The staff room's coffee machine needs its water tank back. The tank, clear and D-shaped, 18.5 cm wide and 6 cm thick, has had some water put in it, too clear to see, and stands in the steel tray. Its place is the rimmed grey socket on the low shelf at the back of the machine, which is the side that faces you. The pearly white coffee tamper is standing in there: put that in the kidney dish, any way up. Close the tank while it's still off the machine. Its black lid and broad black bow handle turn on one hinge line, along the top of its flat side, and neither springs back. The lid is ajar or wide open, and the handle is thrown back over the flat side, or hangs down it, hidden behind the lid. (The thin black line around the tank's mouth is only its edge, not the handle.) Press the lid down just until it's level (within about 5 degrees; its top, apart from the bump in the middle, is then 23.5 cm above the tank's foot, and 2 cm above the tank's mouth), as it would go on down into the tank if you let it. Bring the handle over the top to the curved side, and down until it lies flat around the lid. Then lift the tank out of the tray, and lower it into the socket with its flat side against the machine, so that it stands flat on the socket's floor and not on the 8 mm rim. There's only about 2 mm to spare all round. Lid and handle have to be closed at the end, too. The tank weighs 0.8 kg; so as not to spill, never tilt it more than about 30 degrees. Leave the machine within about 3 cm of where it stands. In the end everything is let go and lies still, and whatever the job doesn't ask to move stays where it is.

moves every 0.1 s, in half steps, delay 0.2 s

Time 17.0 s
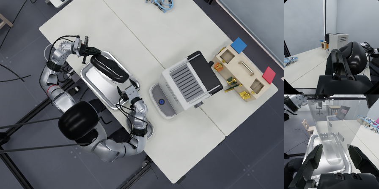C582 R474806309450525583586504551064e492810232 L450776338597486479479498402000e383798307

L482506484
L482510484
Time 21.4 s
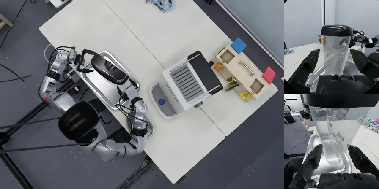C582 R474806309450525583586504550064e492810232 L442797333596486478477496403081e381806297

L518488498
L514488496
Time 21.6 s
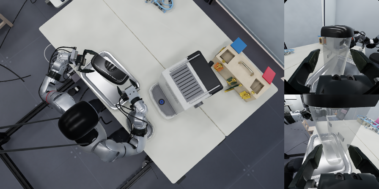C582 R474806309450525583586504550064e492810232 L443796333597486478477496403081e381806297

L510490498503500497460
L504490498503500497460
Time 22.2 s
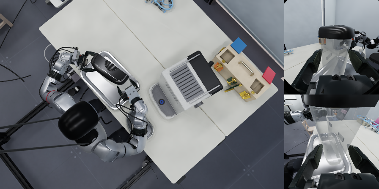C582 R474806309451525583586504550063e492810232 L444796332596486478477496403068e381806297

L501490501
L501492501
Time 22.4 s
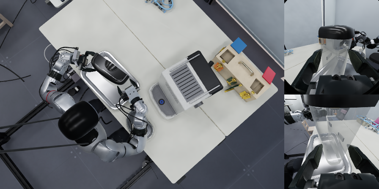C582 R474806309451525583587504550063e492810232 L444796332596487477477496403068e381805298

L501492501
L500492500
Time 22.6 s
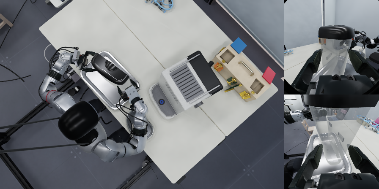C582 R474806309451525583587504550063e492810232 L445796332596486477477497403068e381805298

L499492501
L499492501
L499494501
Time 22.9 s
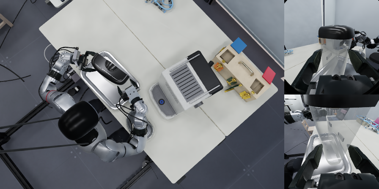C582 R474805309451525584587504550063e492810232 L445796332596486477477497403068e381805298

L500496500
hold
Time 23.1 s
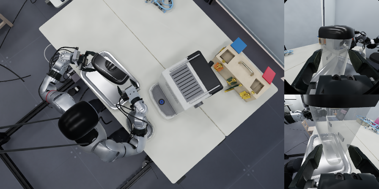C582 R474805309451524584587504550063e492810232 L445796332596486477477497403068e381805298

hold
hold
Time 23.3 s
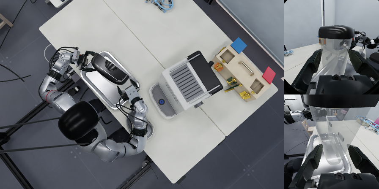C582 R474805309451524584587504550063e492810232 L445795332596485477477498403068e381805298

hold
R499474499 L500472500
R499448499 L500444500
R510434492501502499490 L513432495500502497490
R519440482501504499490 L524438489500504497490
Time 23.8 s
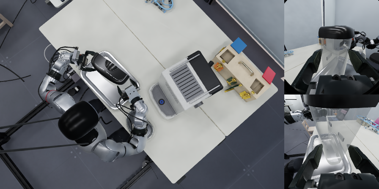C582 R474802309450525583586504550063e493809233 L445792332596486477477498403068e380803299

R538458467501510499490 L544458478500508497490
R552470458503512497490 L561470472501512496490
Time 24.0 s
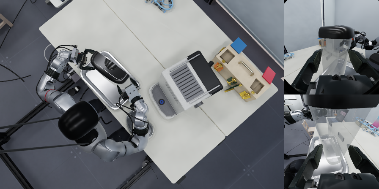C582 R476796308451525584587503549063e495807234 L446786331596485476476498403068e379801300

R561480450503516497490 L572484465501514496490
R564486447503516497490 L576494464500514497490
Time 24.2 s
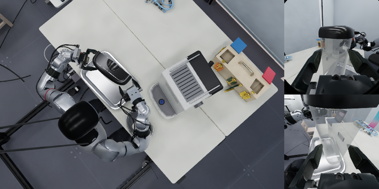C582 R480793305455524586589502546063e496805232 L451782329595484473472500404068e381801303

R548490462503512497490 L555502475500510500490
R549490464503512497490 L557504476501510501490
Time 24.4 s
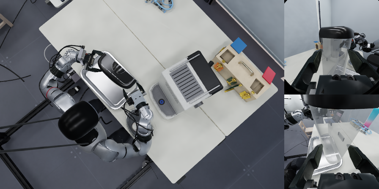C582 R486792299459525588591502541063e497804226 L459781325593482467467500406068e385802306

R555490461504512496490 L562502473501512499490
R548490465504510496490 L554504476503510500490
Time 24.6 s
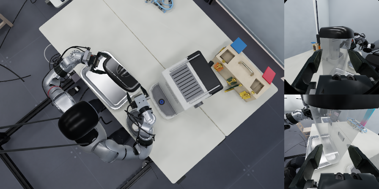C582 R489792297461525589592501539063e497804223 L462781324592482465465500407068e388803308

R549488464504512496490 L557504476501510499490
R555488461504514496490 L565504473503510500490
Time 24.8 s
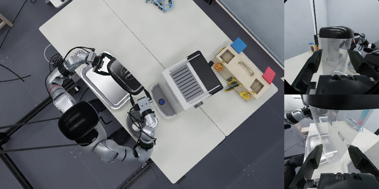C582 R494791293466525591594500535063e497803220 L469780321590481461460501408067e392804310

R549486466504512496490 L557504476503510500490
R551488465506512497490 L557506476503510500490
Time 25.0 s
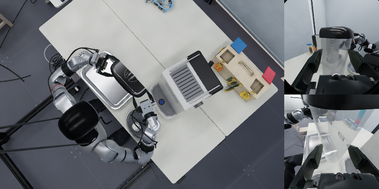C582 R497791291469525592595499532063e497803217 L473779319589481458457502410067e395804312

R558488460506514497490 L565504473504510498490
R551486465504512496490 L558504474503510500490
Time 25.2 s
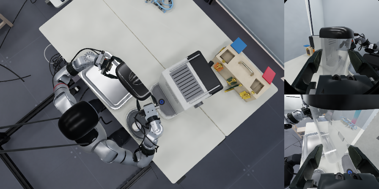C582 R502791287472524593596499529063e496802214 L479779316587480454454503411067e401805314

R552484463504512493490 L560504473503510500490
R559486459505514494490 L567504471504512498490
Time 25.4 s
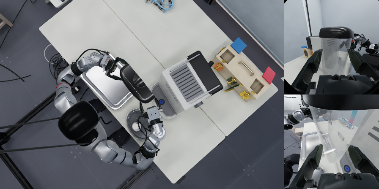C582 R506790284476524594597498526063e496801212 L484778314585479451451503413067e406805315

R552486463505512494490 L560506473504510498490
R552486463504512493490 L560506473506510500490
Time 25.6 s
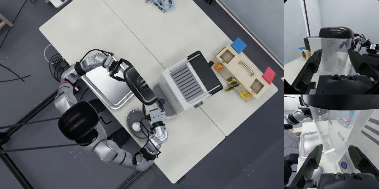C582 R509790282478524595597498523063e496801211 L488778312583479449448504414067e410806315

R558484460504514493490 L564502471506510500490
R552484463504512493490 L558502474506510500490
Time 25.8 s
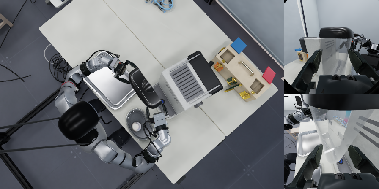C582 R513790279481524595598497520063e496800209 L492778310582478447446504416067e415806315

R548490468504510493490 L553508478506506500490
R545492474504508493490 L549508479506504500490
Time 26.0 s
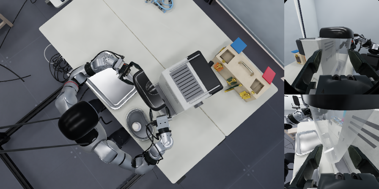C582 R518789276485523596599497516063e496799208 L498778308580478444443505418067e420805315

R547492472504508493490 L549508479506504500490
R537492480503506494490 L538506485
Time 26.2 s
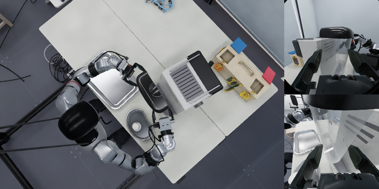C582 R521790274486523596599496515063e496799207 L501778306578478442442505419067e424805315

R533490484503504494490 L531506487
R531490487503504494490 L526506489
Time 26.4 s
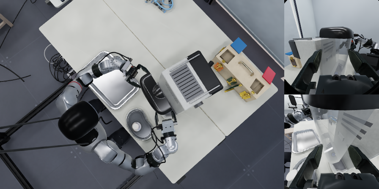C582 R524790272488523597599496514063e496798207 L505779305578478441440505420067e427804314

R529494486503504494490 L525506490
R526494486503504494490 L524506489
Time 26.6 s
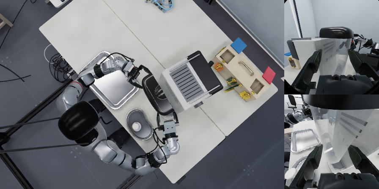C582 R526790272488523597599496514062e497798208 L507779304578478441440505420067e429804313

R526492489503504494490 L522504490
R526490489501504493490 L522504490
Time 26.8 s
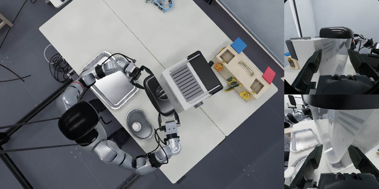C582 R527791271488523597599496514062e497798208 L508779304578478441440505420067e430804313

R526490489501504493490 L522504490
R521490489501504493490 L518504492
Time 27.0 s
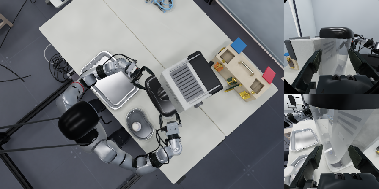C582 R528791271488523597599496514062e497797209 L509780303578478441440505420067e431804313

R515490492503504494490 L513502495506500500490
R511488494503504494490 L508500494506500500490
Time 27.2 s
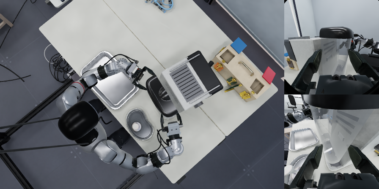C582 R529791271488523597599496514062e498797209 L510780303578478441440505420067e432804312

R511488494503504494490e501486490 L507500495506500500490
R508488494503504494490e501486490 L507498495507500498490
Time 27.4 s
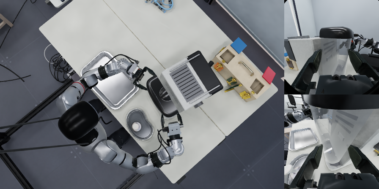C582 R529791270488523597599496513062e498797209 L510780303577478441440504420067e433803312

R508486494503504494490 L507498495507500498490
R507490495 L506500497
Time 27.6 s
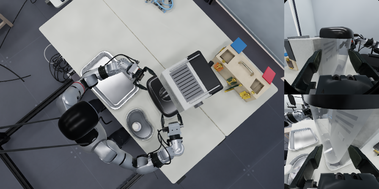C582 R530791270488523597599494513062e498796208 L511780303577478440440505420067e433803312

R506492497 L503502497
R506494497
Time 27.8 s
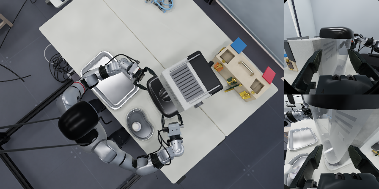C582 R530791270489523597599493513062e498796208 L511780302577478440440506420067e433803312

R504496498 L503504500
R503496500 L501504501
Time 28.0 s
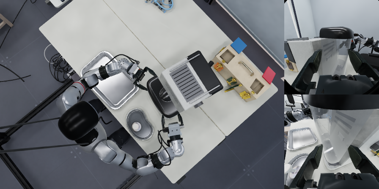C582 R530790270489523597599493513062e498795208 L511779302577478440440507421067e434803312

L501506501
L500506503
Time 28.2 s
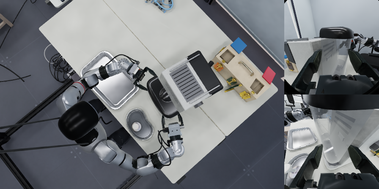C582 R530790270489523597599493513062e498795208 L511779302577478440440508421067e434803312

L500506503
L500506503
L501506501
R507502501500498500490 L504508501499498501490
R511504502 L509512502499496501490
R514506502 L510514501
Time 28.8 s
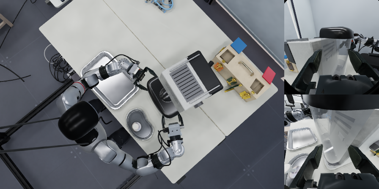C582 R531790270489523597599493513062e498795208 L511779302577478440440508420067e434803312

R510506501 L507512501
R509508502499498499490 L507514501
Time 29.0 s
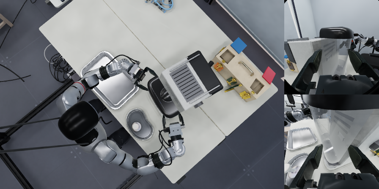C582 R532791270489523597599493513062e499795209 L512780302577477441441508420067e434803311

R509512502 L506518503500498503490
R507510501 L504516501
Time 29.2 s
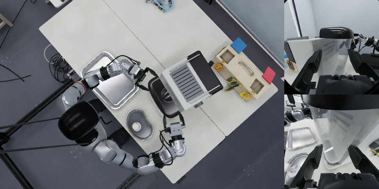C582 R532792270488523597599494513062e499795209 L513781302578477441441507420067e435803311

R504506501e503492497 L500512500
Re501490496 L500506500
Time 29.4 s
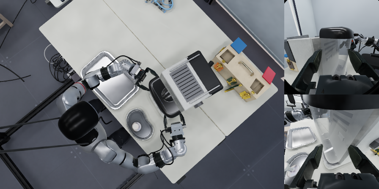C582 R533793270488524596599494514062e499795210 L513782302578478442442507419067e435803311

hold
hold
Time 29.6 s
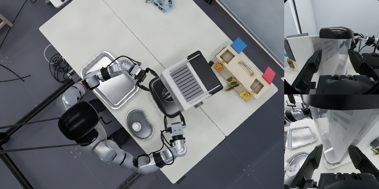C582 R533793270488524596599494514062e499794209 L513783302578478442442507419067e435804311

hold
hold
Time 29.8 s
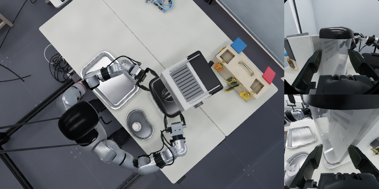C582 R533793270488524596599495514062e499794209 L513783302578478442442507419067e435804311

hold
hold
R500504500 L499506499
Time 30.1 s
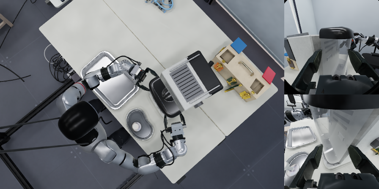C582 R533793270488524596599495514062e499794209 L513783302578478442442507419067e435804311

R500510500 L499512499
R500512500 L499514499
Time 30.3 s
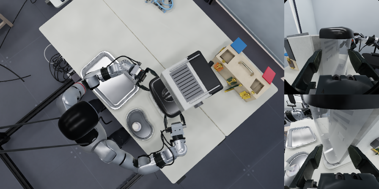C582 R533794270487523596599494514062e499794209 L513783302578478442442507419067e435804310

R501516499 L501516499
R501518499 L503518497
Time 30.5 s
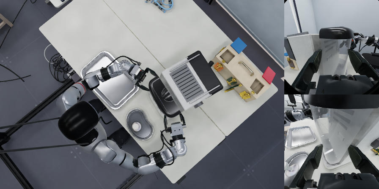C582 R533794270487523596599493515062e499794209 L513784303578478442442507419067e434804310

R501520499 L503516497
R500514500 L500510497
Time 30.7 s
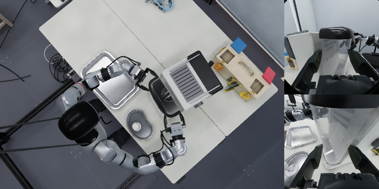C582 R533795270487523597599493515062e499795209 L513785303578478442442507419067e435805310

R500510500 L500506497
R500510500 L500506497
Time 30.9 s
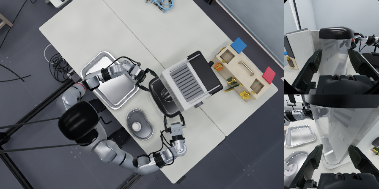C582 R533795270487522597599493515062e499795209 L513786303578477442442507419067e435805310

R500512500 L500506497
R500510500 L500506497
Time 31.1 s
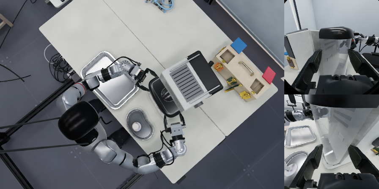C582 R533795270487522597599492515062e499795209 L513786303578477442442507419067e435805310

R500510500 L500506497
R500510500 L501506496
R500510500 L501506499
R500510500 L501506499
R500510500 L501506499
R500510500 L501504499
R500510500 L501504499
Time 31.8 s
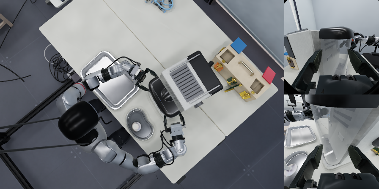C582 R533795270487522597599492515062e499795209 L513786303578477442442507419067e435805310

R500510500 L501504499
R500510500 L501504499
R496508499499500501514 L497504494499500501514
R491506495499500501510 L493502493499500501510
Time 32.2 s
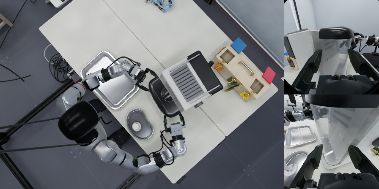C582 R533795270488522597599492514063e498795209 L513786303579477443443508418067e435805310

R494506489497502503508 L487500499499502501508
R499508483497504506500 L483488504497506497500
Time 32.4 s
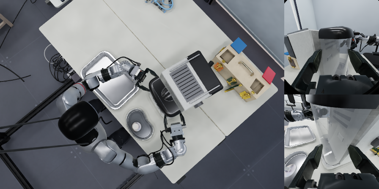C582 R533795270490522597599490512070e498796209 L513788303581480445445507417076e433806310

R502508477496504507500 L483486509497506497500
R503510473495506506500 L482484514496506496500
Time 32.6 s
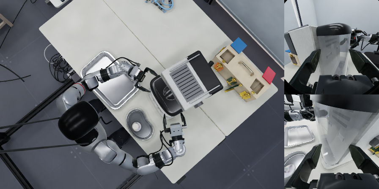C582 R533795269492521597599490511070e498796208 L512788304581481444445508417076e433806310

R493510464495508506511 L469482513494504495506
R475512462496506507510 L461482508494504495506
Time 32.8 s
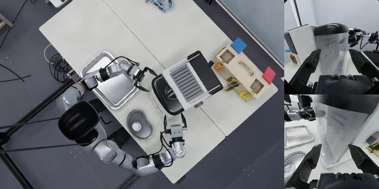C582 R536795267497521598599489506071e497796207 L511788305581482444444508417076e432806310

R472506472497502506506 L463480502494504495500
R472500477499500504500e479494467 L469476496494506492500
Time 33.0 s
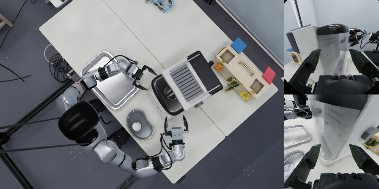C582 R535796263502522598600490500080e494796203 L507789306581482444444508417081e429807311

R473504479497500506500e480492471 L471478496493506493500
R472506480496498507500 L473480497494504495500
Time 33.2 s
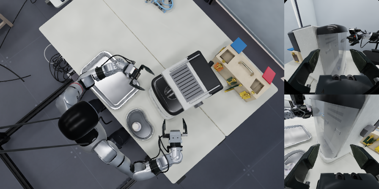C582 R535795262504521598599490498081e493796201 L506789306581482444444508417081e427807311

R472504486497496506500 L476480497494504495500
R474508484496498507500 L477480498494504495500
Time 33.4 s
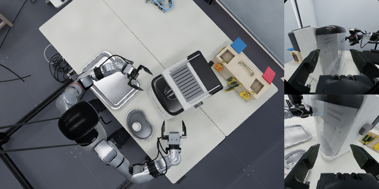C582 R534795260507521597599490495081e491796199 L504789306581482444444508417081e425808311

R475510483496498507500 L477480498494504495500
R475510483498498509500 L477480498494504495500
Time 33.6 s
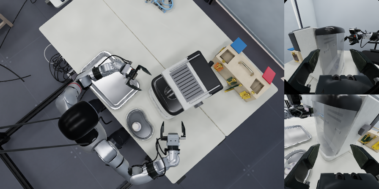C582 R533795258508521597599489494081e490796197 L502789306581481444444507417081e423808312

R477512487498496509500 L483482498494504495500
R480512492496494507500 L487482499494504495500
